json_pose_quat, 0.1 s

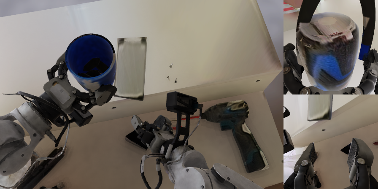R 442 43 153, 66 53 -54, 11 -77 -63, 61. L 511 157 289, 76 -64 7, 65 76 0, 116. Camera 210 25 950, 35 4 -94, 11 -99 0
{"right": {"position": [0.442, 0.043, 0.153], "rotation": [0.332, -0.873, 0.071, -0.349], "gripper": 0.061}, "left": {"position": [0.511, 0.157, 0.289], "rotation": [0.687, 0.236, 0.640, -0.250], "gripper": 0.116}}

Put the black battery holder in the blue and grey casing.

{"right": {"position": [0.438, 0.047, 0.142], "rotation": [0.328, -0.870, 0.209, -0.304], "gripper": 0.062}, "left": {"rotation": [0.687, 0.237, 0.640, -0.251], "gripper": 0.077}}
